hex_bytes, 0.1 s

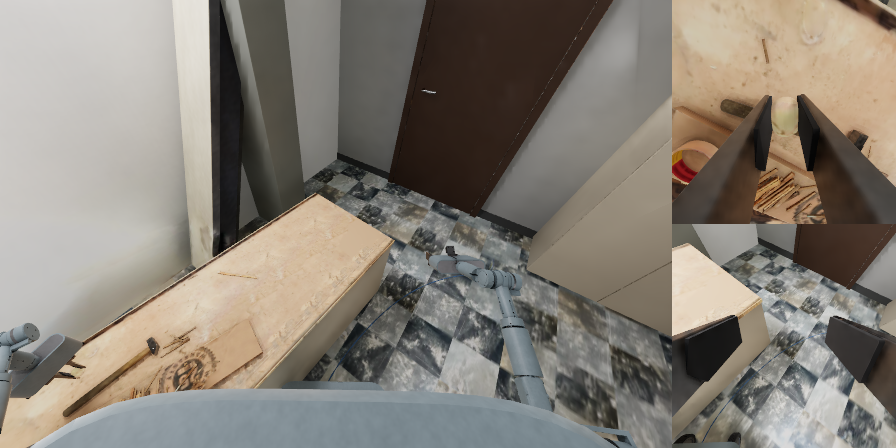R 438 764 558, 5 67 74, 100 -5 -2, 88. L -864 909 178, -15 99 9, 33 -3 94, 22. Base. Camera 1016, 1 72 69, 100 -1 0

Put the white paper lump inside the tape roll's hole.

80080080080080080001366156E81183F7D8759C69800800803
